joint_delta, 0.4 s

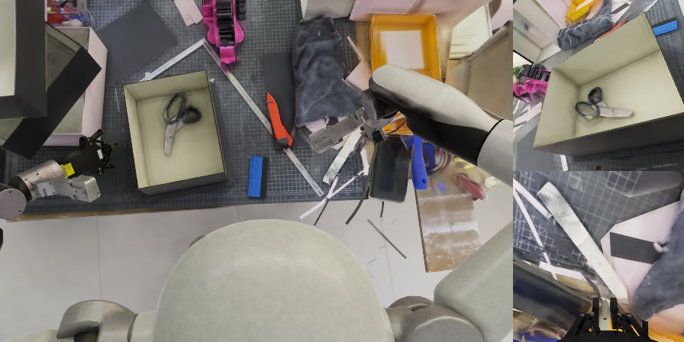R joints 107 48 -132 -99 16 23 58, 402 -262 56, 4 -8 -100, 92 38 0, 14. L joints 39 72 -15 -101 -10 -23 -34, 370 320 91, 52 -63 -58, -81 -15 -57, 0. Camera 126 3 1062, 18 0 -98, -2 -100 0

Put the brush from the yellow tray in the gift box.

R487502596430446605588486
